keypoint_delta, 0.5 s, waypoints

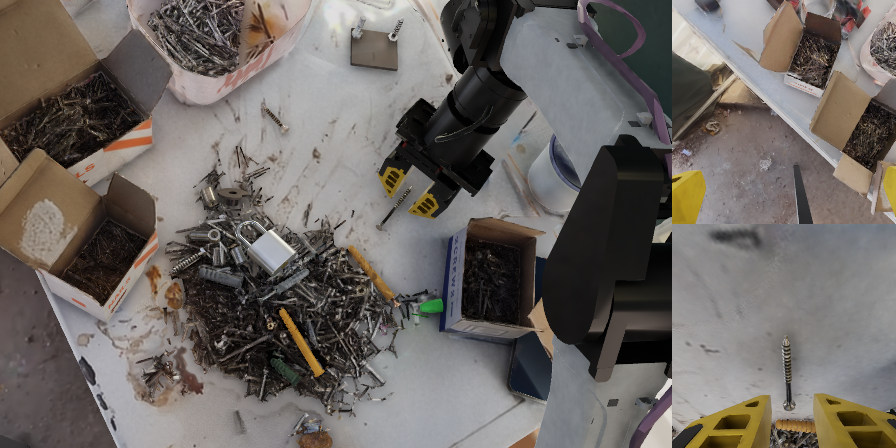R 224 687 302, -21 94 -27, 80 0 -61, 22. L -272 390 368, 13 86 50, 97 1 -26, 94. Camera 718, 20 92 35, 98 -21 0

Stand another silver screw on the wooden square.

R499520502498500503506500497 L500500500504500499496500501
